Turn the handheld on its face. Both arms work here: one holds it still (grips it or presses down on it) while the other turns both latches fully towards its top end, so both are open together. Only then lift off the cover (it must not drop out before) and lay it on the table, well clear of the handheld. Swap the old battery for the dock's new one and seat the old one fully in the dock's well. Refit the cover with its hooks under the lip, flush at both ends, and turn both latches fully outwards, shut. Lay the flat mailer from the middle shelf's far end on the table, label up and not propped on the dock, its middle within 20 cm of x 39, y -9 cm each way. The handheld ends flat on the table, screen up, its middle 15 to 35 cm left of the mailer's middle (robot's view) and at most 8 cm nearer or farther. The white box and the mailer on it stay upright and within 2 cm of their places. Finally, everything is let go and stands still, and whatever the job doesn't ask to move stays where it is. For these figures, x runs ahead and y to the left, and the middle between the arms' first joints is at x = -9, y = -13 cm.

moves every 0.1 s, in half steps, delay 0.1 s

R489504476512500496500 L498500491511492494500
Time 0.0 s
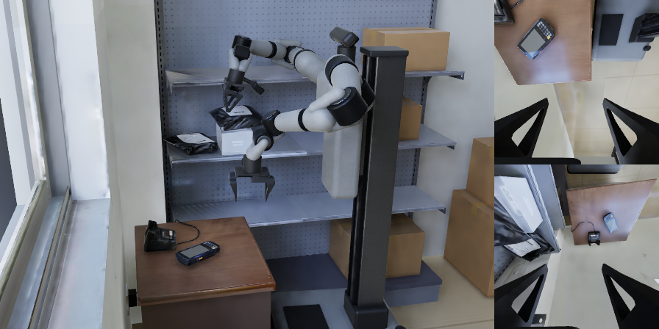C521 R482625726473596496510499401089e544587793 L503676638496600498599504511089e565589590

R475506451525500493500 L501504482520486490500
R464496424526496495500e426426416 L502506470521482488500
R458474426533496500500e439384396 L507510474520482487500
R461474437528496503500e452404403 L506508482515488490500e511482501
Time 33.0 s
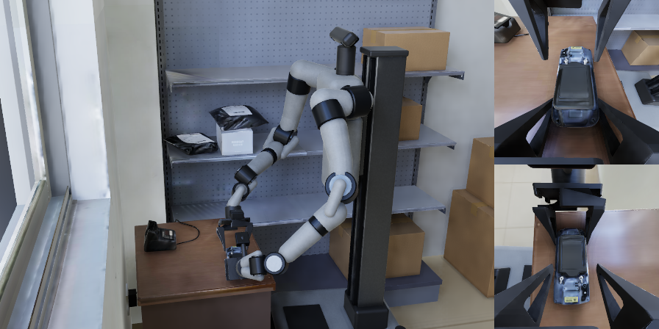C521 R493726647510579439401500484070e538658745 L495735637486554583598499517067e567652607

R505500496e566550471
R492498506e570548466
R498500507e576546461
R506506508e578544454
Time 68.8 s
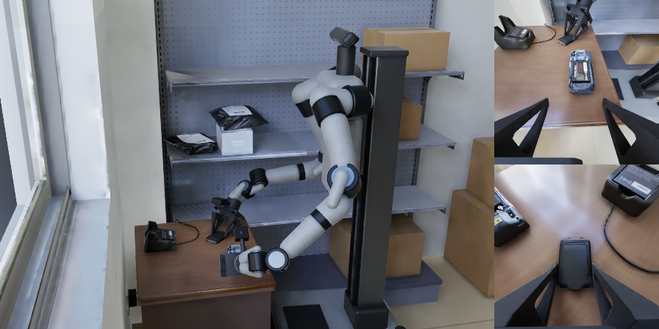C521 R474735694461571440417501555054e578674735 L494723623486553584599500516087e568645600

L510512500
L511514501
L511512501
L511512501
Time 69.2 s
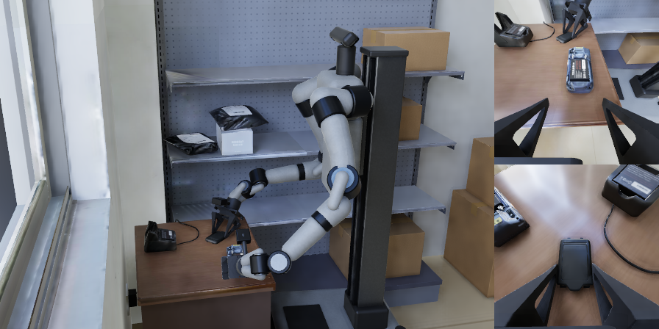C521 R474735694461571440417501555054e578674735 L496725623486553584599500516087e568646601

L509508498
L507504499
L506502501
L504502499
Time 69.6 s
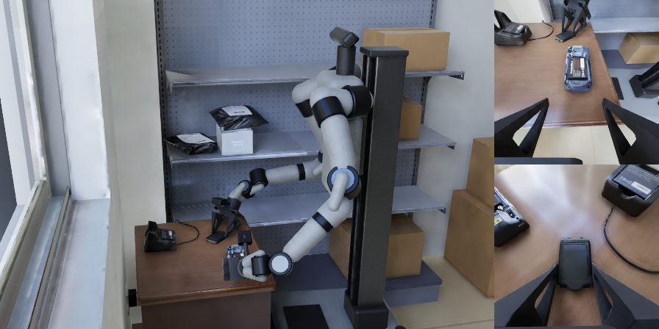C521 R474735694461571440417501555054e578674735 L496726623486553584599500516087e568646601

L504504499
L504502499
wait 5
R503474500
R507446499
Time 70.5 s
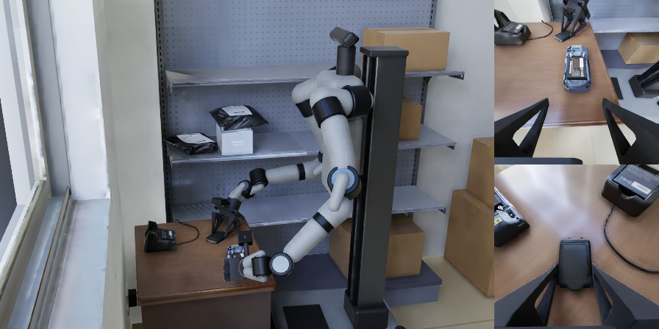C521 R473734695460570441417501556054e579674735 L497726623486553584599500516087e568646601

R513428475504486499490
R525436450509474495490
R530462438512468496490
R523478439514466499490
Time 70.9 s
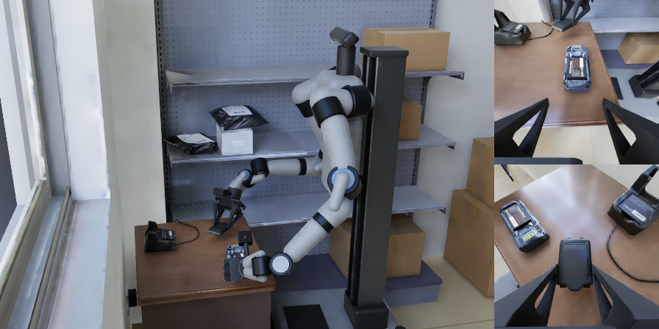C521 R477721686469573439410499544054e578674738 L497726623486553584599500516087e568646601

R519494457510476497490
R521496458510476497490
R526496449515472496490
R523492449509474495490
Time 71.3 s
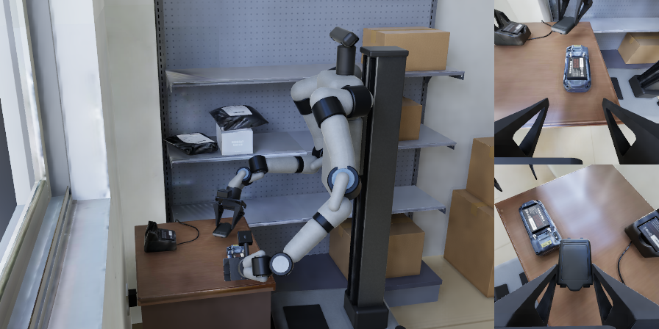C521 R483720675482579441403498526054e572673741 L497726623486553584599500516087e568646601

R517492456510476497490
R517492451513472497490
R523490449509476498490
R515490455512478499490
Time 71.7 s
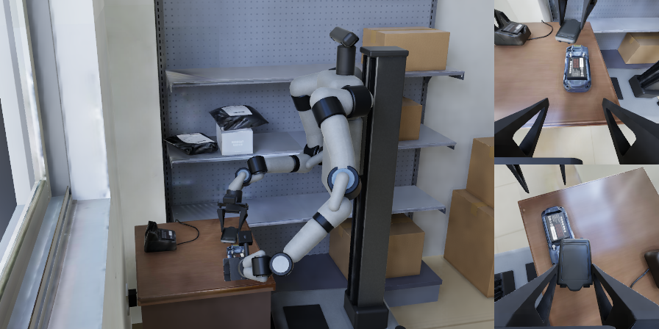C521 R487718665493582443400498509054e564671741 L497726623486553584599500516087e568646601

R520492451513474497490
R519488450508476497490
R509492463509482498490
R513502467513484497490
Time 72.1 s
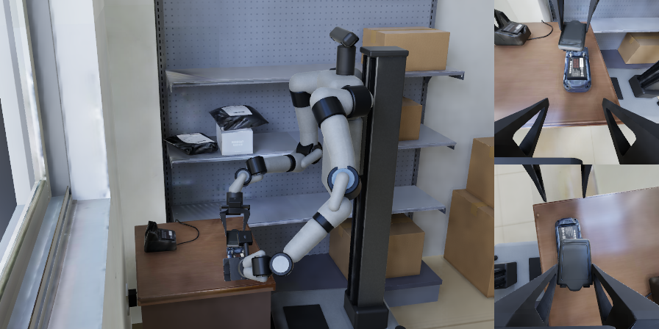C521 R490717657502586450400499494054e557669739 L497726623486553584599500516087e568646601

R516500465510484497490
R508496471507488499490
R502498486506494501490
R505506491507496499490
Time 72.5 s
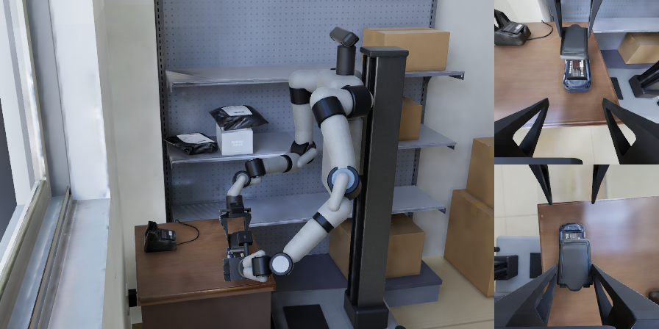C521 R492717651506589454401500486054e552668736 L497726623486553584599500516087e568646601

R505512493509498498490
R505510491507498499490
R503506490506498501490
R501508492507498499490
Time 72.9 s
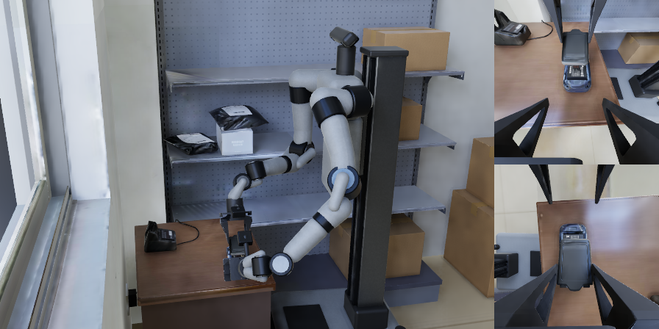C521 R492720650507591458401501485054e550667734 L497726623486553584599500516087e568646601

R501510492507500499490
R503506490506498501490
R502502493e486492498
Re488494501
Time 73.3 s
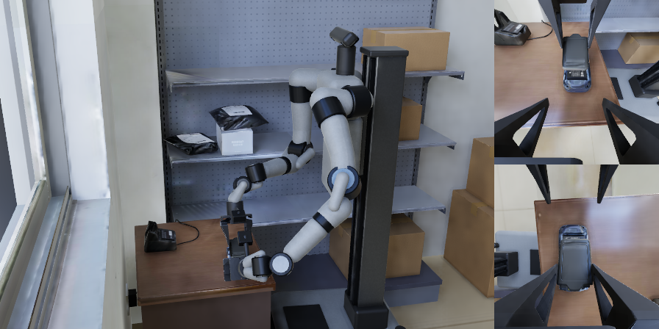C521 R493721649508592462401501484054e549666732 L497726623486553584599500516087e568646601

hold
hold
hold
R507506502 L500502503
R512508503502502499490 L499502506
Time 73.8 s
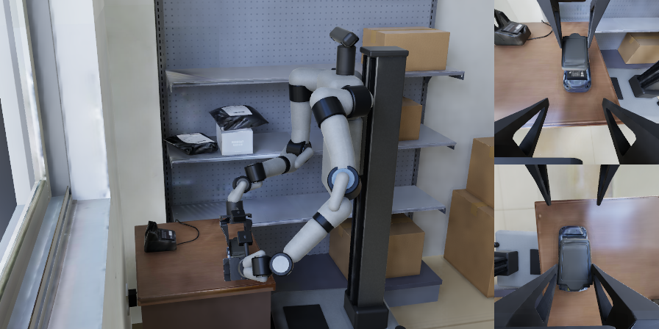C521 R492721648507592462401501484054e548666732 L497726623487553584599500516087e568646601

R515510503 L501504507
R514508502 L498502507
R509506498 L497502510
R505504493 L497504512
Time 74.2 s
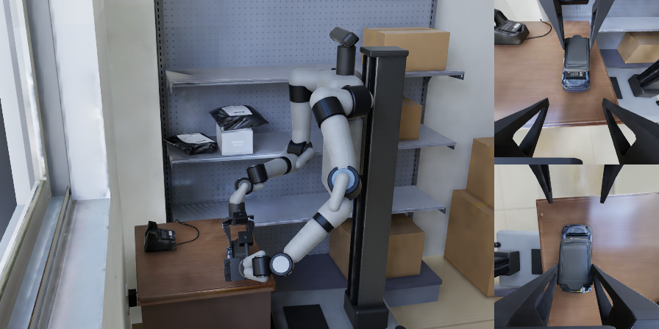C521 R494723649508592462401502485054e549666732 L497726623487554584599500515087e568647601

R502504493 L497506512
R503508495 L497506512
R502506496 L496504511
R502504496 L495502507
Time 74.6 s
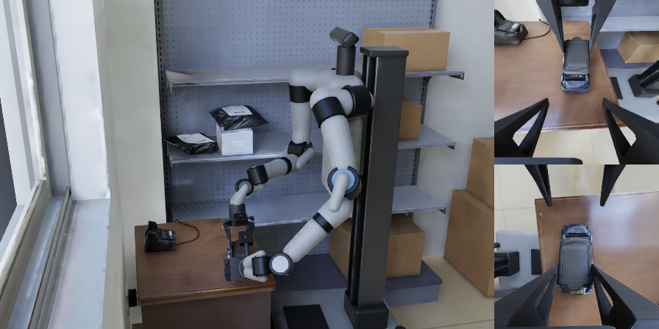C521 R495724649508593463401502485054e549666732 L497727625487554584599500515087e568647602

L495500504
L495500504
L497500502
hold
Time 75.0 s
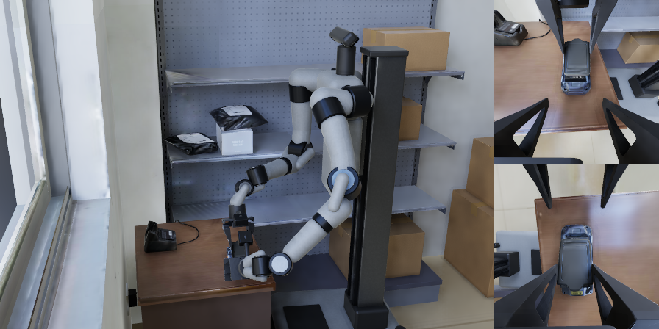C521 R495724648508592463401502485054e549666732 L497727625487553584599500515087e568647602

hold
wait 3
R500502500 L498500501
R500506497 L498502504
R501508494 L499504506
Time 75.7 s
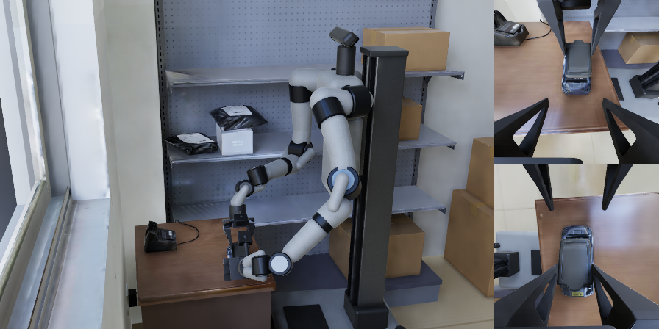C521 R495724648508592462401502485054e549666731 L497727625487553584599500516087e568647602

R501506494 L501504507
R502506496 L501504507
R502508499 L501506507
R502510499 L500506510
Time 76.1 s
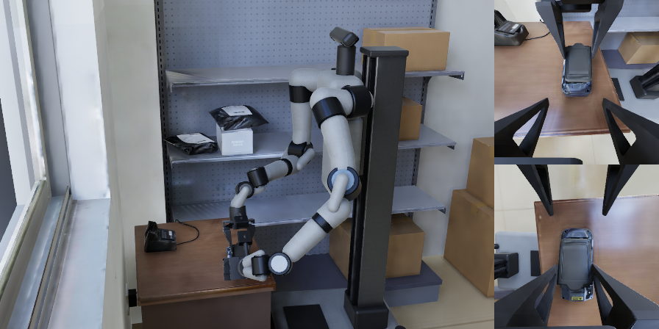C521 R495725646507592462401502485054e549667730 L497728626487553584599500516087e568647602

R503510500 L500506510
R507512502 L502506509
R511512501 L500506510
R511512501 L500506510
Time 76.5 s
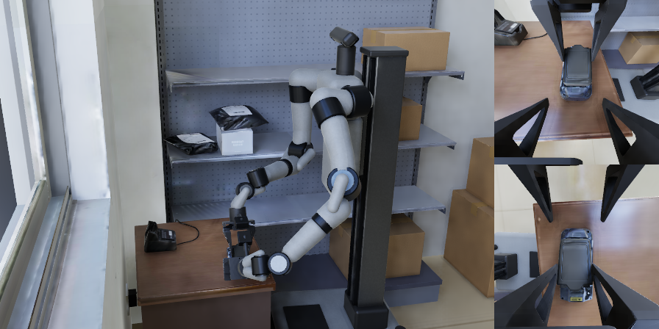C521 R495725645507592461401501485054e549667729 L496729628486553583599500516087e568648603

R512514506 L500506510
R506516508498500497490 L500506510
R502516509491500495490 L501506507
R497518512488500494490 L501510517
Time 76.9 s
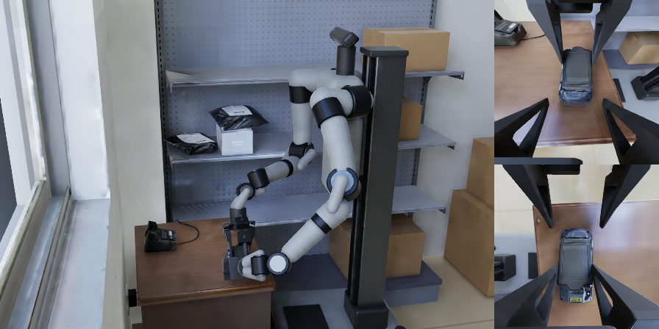C521 R495726644507590458401500484054e551667730 L496730629487553584599500516087e568649603

R495518514488502494490 L498512527
R500518516486502495490 L496514537500500500495
R505518516486502495490 L496512537500500500495
R507510509492500496490 L497506522
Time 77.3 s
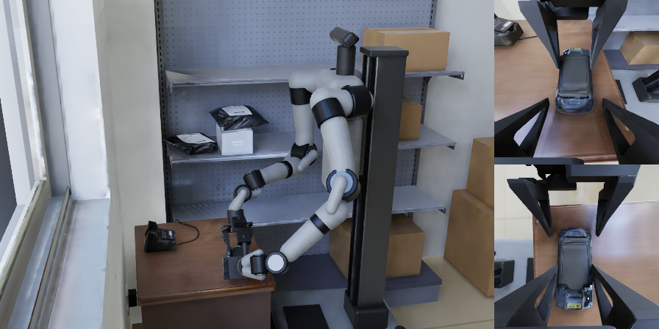C521 R494728646509585449401501484054e553668732 L495732635486554583599500516083e568650604

R506506508492500496490 L499506518
R508506507489500496490 L498506517
R505508506493502498490 L498504517
R505508506494502499490 L501504507502500499492
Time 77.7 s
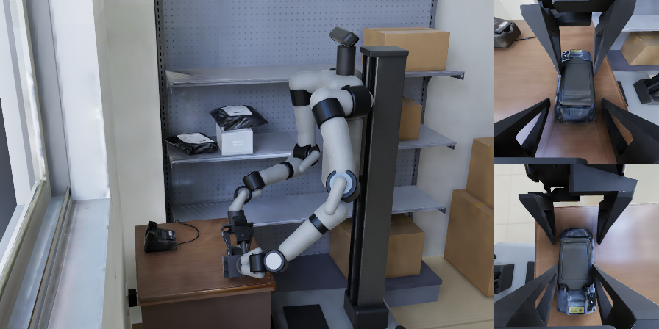C521 R495729646510582444401501484054e555669733 L495733638486553583599500516083e568650605

R505510506493500498490 L500502500500500500492
R505510509493500495490 L499500498500500500485
R504508505495500497490 L498500497500500500485
R505504503498500497514 L503502498500500500485
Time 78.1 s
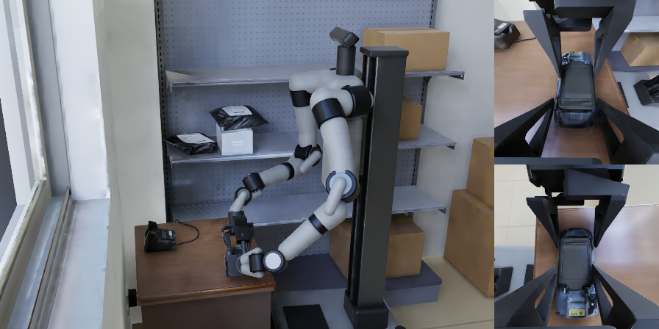C521 R495729647511579440401501484054e557670734 L495733639486553584599500516068e568651605

R507502502499500498508 L507506499500500500485
R505500503500500497505 L509508498500500500492
R502496503 L509508498499500498492
R500490500 L509508498499500498492
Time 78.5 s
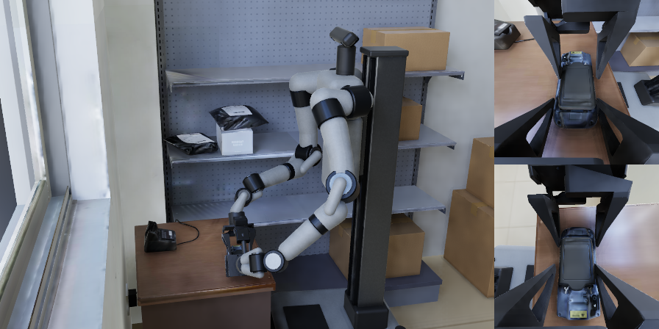C521 R495730647511579440401502484062e557670734 L495733639486553584599500516067e568651605

R498490501 L506506498
R500496503 L506506498
R502498503 L506506498
R502498503 L506506498
